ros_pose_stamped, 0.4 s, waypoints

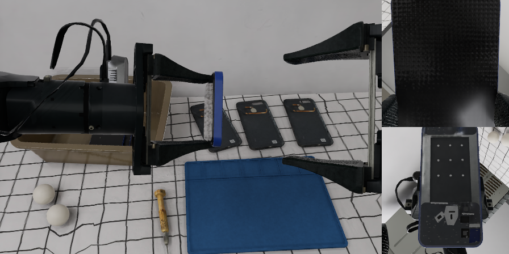R 248 -85 331, 39 85 -35, -71 3 -71, 94. L 292 10 291, 15 -96 -21, 71 -4 70, 69. Camera 17 20 554, 69 1 -72, -1 -100 -2
right_pose: {position: {x: 0.2483, y: -0.0849, z: 0.3310}, orientation: {x: -0.692, y: 0.444, z: 0.082, w: 0.563}}
right_gripper: {position: 0.0939}
left_pose: {position: {x: 0.2920, y: 0.0103, z: 0.2912}, orientation: {x: 0.696, y: 0.350, z: -0.190, w: 0.597}}
left_gripper: {position: 0.0694}

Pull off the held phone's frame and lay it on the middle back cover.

right_pose: {position: {x: 0.2711, y: -0.0161, z: 0.3097}, orientation: {x: -0.676, y: 0.421, z: 0.125, w: 0.592}}
right_gripper: {position: 0.0937}
left_pose: {position: {x: 0.2919, y: 0.0103, z: 0.2909}, orientation: {x: 0.696, y: 0.350, z: -0.190, w: 0.597}}
left_gripper: {position: 0.0287}
